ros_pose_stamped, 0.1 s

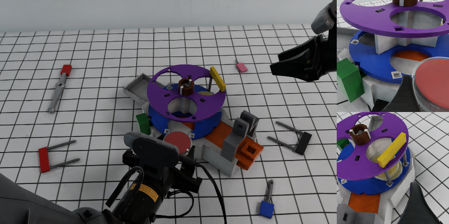R 454 -162 189, 37 76 -53, 82 -53 -20, 43. L 334 40 92, 87 -40 -29, -42 -91 -2, 56. Camera 17 48 581, 64 1 -77, -1 -100 -2
right_pose: {position: {x: 0.4539, y: -0.1622, z: 0.1893}, orientation: {x: -0.790, y: -0.375, z: -0.378, w: 0.303}}
right_gripper: {position: 0.0425}
left_pose: {position: {x: 0.3335, y: 0.0396, z: 0.0917}, orientation: {x: 0.782, y: -0.178, z: 0.585, w: 0.120}}
left_gripper: {position: 0.0557}

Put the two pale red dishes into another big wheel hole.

right_pose: {position: {x: 0.4541, y: -0.1622, z: 0.1893}, orientation: {x: -0.790, y: -0.375, z: -0.378, w: 0.304}}
right_gripper: {position: 0.0424}
left_pose: {position: {x: 0.3611, y: 0.0363, z: 0.0903}, orientation: {x: 0.785, y: -0.175, z: 0.582, w: 0.119}}
left_gripper: {position: 0.0152}
